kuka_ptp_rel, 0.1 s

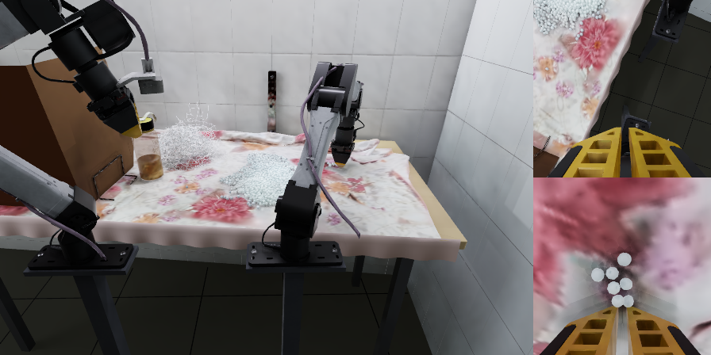R joints -24 138 116 -64 0 -89, 440 -430 15, 6 -3 -100, 90 -42 7, 5. L joints -65 53 80 -92 3 6, 59 85 273, 13 -40 -91, -95 -32 0, 5. Camera -543 -160 488, 88 -2 -47, -2 -100 0

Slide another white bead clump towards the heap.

R: PTP_REL {A1 1.43, A2 0.00, A3 0.00, A4 0.00, A5 0.00, A6 -0.02}
R: GRIP(5.0)
L: GRIP(4.2)
